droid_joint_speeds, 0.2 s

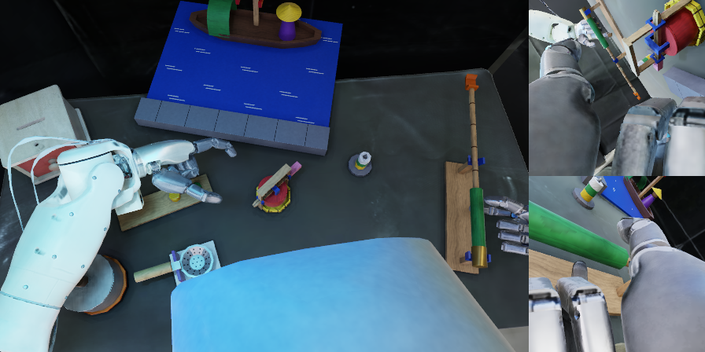R joints 164 -106 -101 77 11 30 -33, 333 -411 74, 43 90 0, 0 1 100, 48, tips -47 -67 201, -43 -123 200, -20 -77 98, -1 -80 91, 17 -86 81. L joints 37 -43 54 85 -96 43 14, 426 103 134, -42 -72 -56, 91 -29 -30, 93, tips -62 48 198, -64 156 196, -20 75 101, 1 78 94, 18 84 83. Camera 173 44 791, 36 -4 -93, -11 -99 0

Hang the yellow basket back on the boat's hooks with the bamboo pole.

[0.01, 0.00, 0.00, 0.06, -0.01, -0.06, 0.01, 0.47, 0.000, 0.000, 0.000, 0.000, 0.000, 0.000, 0.000, 0.000, 0.000, 0.000, 0.000, 0.000, 0.000, 0.000, 0.000, 0.00, 0.00, 0.00, 0.00, 0.00, 0.00, 0.00, 0.00, 0.000, 0.000, 0.000, 0.000, 0.000, 0.000, 0.000, 0.000, 0.000, 0.000, 0.000, 0.000, 0.000, 0.000, 0.000]
